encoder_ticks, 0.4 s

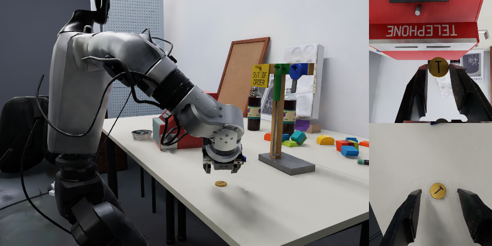R joints -22 -86 59 28 58 -29 55, 231 -291 38, 33 61 -72, 88 -47 1, 46. L joints -74 64 -39 -24 41 -40 -78, 322 95 209, 70 -13 -70, 18 98 0, 25. Camera -95 -803 259, 42 89 -19, 91 -42 -1
1797,1073,2714,2368,2704,1722,2675,46,1202,2772,1603,1771,2511,1589,1157,25

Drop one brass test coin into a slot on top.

1802,1071,2716,2369,2718,1732,2676,46,1202,2772,1603,1771,2511,1589,1157,20
